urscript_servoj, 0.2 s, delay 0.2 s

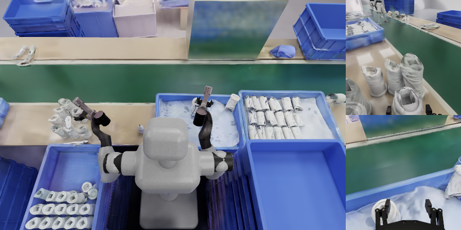R joints 2 5 -12 -128 46 60 -66, 466 -247 184, 80 -29 -53, -34 -94 1, 69. L joints 1 20 -16 -101 -43 31 62, 413 592 117, 40 81 -43, 89 -45 -3, 70. Camera -199 -11 1237, 47 -2 -88, -2 -100 1
servoj([0.0387, 0.0937, -0.2134, -2.2351, 0.7945, 1.0493, -1.1564]) # right
rq_move(5) # right
servoj([0.0092, 0.3563, -0.2859, -1.7639, -0.7501, 0.5342, 1.0873]) # left
rq_move(4) # left

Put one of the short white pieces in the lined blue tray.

rq_move(0) # right
servoj([-0.0125, 0.3531, -0.3011, -1.6907, -0.7045, 0.5062, 1.0235]) # left
rq_move(147) # left
